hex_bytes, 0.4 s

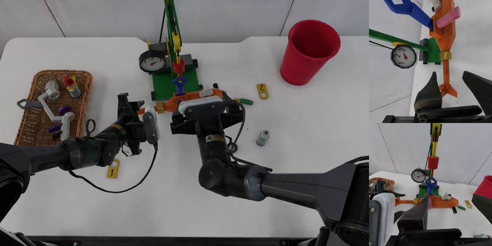R 33 616 348, -12 34 93, 98 -8 16, 98. L -128 725 367, 30 63 72, 16 71 -69, 61. Camera 853, -1 90 43, 100 2 0

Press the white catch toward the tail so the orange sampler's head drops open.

7B77C78C384281C8B900D7DA8298CB80C7E57F397C
